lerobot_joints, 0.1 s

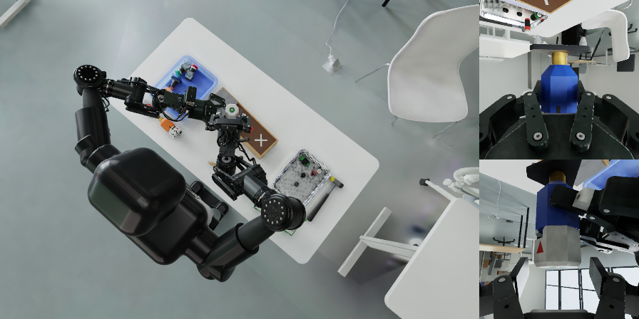R joints 119 -19 -18 112 -40 -8 -41, 394 45 337, 66 51 -56, -61 80 1, 68. L joints -59 49 -11 -112 101 -1 5, 397 50 267, 55 -76 -34, 81 58 -1, 49. Camera 143 -203 1316, 14 11 -98, 65 -76 0
{"right_j1.pos": 119.3, "right_j2.pos": -18.8, "right_j3.pos": -17.7, "right_j4.pos": 111.8, "right_j5.pos": -39.8, "right_j6.pos": -8.0, "right_j7.pos": -40.6, "right_grip.pos": 77, "left_j1.pos": -58.5, "left_j2.pos": 48.9, "left_j3.pos": -10.9, "left_j4.pos": -111.7, "left_j5.pos": 100.8, "left_j6.pos": -0.8, "left_j7.pos": 4.9, "left_grip.pos": 56}

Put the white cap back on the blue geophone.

{"right_j1.pos": 125.6, "right_j2.pos": -22.5, "right_j3.pos": -18.2, "right_j4.pos": 111.9, "right_j5.pos": -35.1, "right_j6.pos": -3.5, "right_j7.pos": -37.9, "right_grip.pos": 78, "left_j1.pos": -58.5, "left_j2.pos": 48.9, "left_j3.pos": -10.9, "left_j4.pos": -111.7, "left_j5.pos": 100.8, "left_j6.pos": -0.8, "left_j7.pos": 4.9, "left_grip.pos": 9}
